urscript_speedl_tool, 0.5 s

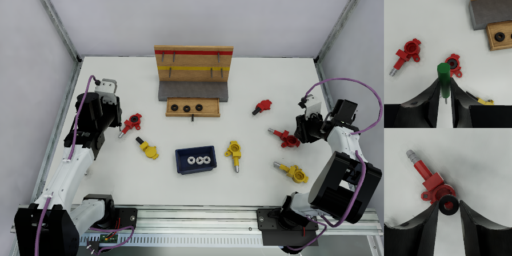R 401 856 471, -26 73 63, 91 -2 41, 30. L -259 763 506, 14 47 87, 99 1 -16, 15. Camera 938, 0 87 50, 100 0 0

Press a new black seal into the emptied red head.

speedl(in_tool([-0.008, 0.002, 0.007, 0.00, 0.00, 0.00]), a=5) # right
rq_move(255) # right
speedl(in_tool([0.000, 0.000, 0.000, 0.00, 0.00, 0.00]), a=5) # left
rq_move(255) # left
